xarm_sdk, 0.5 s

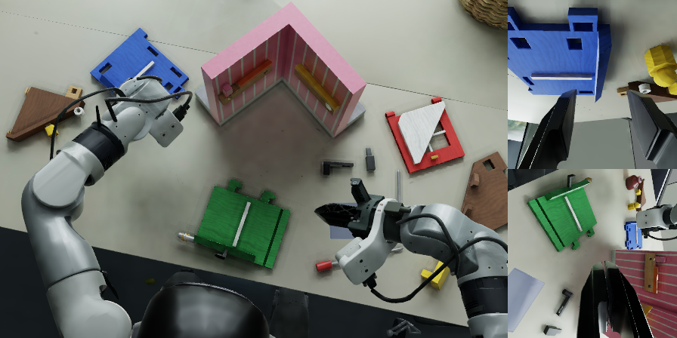R 232 -102 164, 7 78 -62, 42 54 73, 0. L 379 253 56, 27 44 -86, -85 52 0, 45. Camera 77 -32 936, 25 5 -97, 20 -98 0
right.set_servo_cartesian([231.5, -102.2, 164.2, 130.6, -16.9, 160.6])
right.set_gripper_position(0)
left.set_servo_cartesian([379.2, 253.1, 56.4, 179.9, 30.8, -121.4])
left.set_gripper_position(455)

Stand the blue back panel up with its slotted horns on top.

right.set_servo_cartesian([231.6, -102.2, 164.4, 130.6, -16.9, 160.6])
left.set_servo_cartesian([383.5, 260.0, 45.0, 180.0, 31.0, -121.0])
left.set_gripper_position(452)
